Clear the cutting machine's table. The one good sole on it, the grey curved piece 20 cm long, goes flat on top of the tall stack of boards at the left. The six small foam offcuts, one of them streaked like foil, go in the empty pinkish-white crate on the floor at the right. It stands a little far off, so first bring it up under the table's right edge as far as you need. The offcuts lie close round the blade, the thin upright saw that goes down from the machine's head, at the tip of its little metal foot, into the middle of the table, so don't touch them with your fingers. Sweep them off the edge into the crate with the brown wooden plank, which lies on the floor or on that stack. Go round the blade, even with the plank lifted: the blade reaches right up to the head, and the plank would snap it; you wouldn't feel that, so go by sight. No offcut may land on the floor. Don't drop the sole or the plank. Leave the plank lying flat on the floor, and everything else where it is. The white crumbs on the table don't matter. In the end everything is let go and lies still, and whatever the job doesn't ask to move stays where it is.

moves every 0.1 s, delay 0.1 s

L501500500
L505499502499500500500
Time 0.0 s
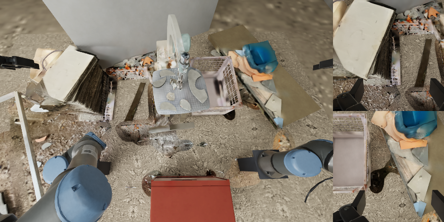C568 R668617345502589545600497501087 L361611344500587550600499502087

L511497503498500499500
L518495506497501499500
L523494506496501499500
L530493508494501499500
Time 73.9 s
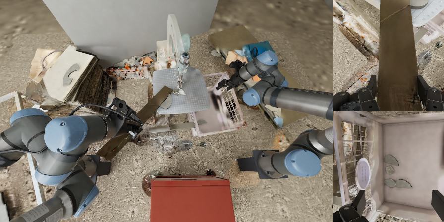C568 R590693365466594504593533517087 L466643294531588537577500436056

L508499494500496500490
L507499495500496500490
L507499495501496500490
L507499496501496500490
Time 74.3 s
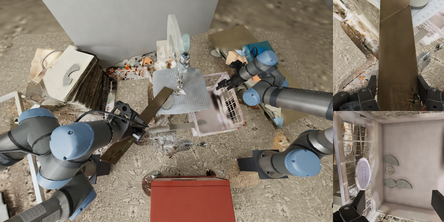C568 R590693365466594504593533517087 L469643291528588538580500440056

L505500497500497500490
L504499497500497500490
L504499497
L505499497500497500490
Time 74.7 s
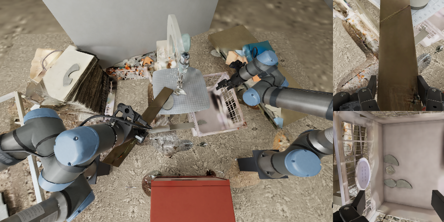C568 R590693365466594504593533517087 L471643290527588539582500443056

L505499499
L504500498500497500490
L503500498
L503500498
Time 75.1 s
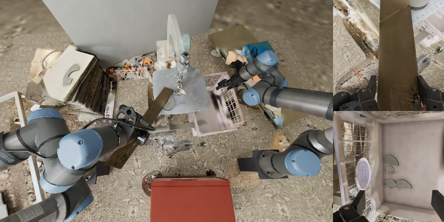C568 R590693365466594504593533517087 L472643289526588540584500445056

L503499500500499500490
L503499500500498500490
L502499500
L502500499
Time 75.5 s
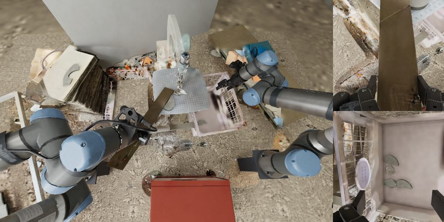C568 R590693365466594504593533517087 L473643288525588540585500447056

L502500499500499500490
L503500499
L503499499500498500490
L502499499
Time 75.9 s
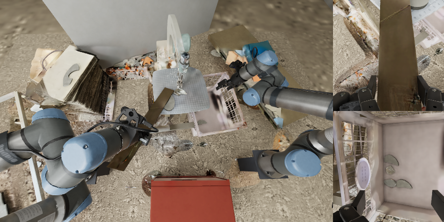C568 R590693365466594504593533517087 L474643288525588541585500448056

L502499499500498500490
L502500499
L502500499
hold
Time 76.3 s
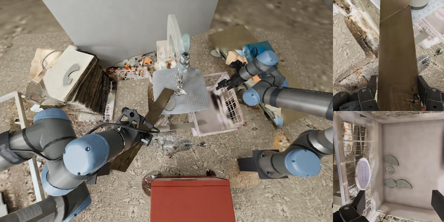C568 R590693365466594504593533517087 L474643287524588541586500449056

hold
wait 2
L506499498501497500490
L511499495501494500490
L515500492500492500490
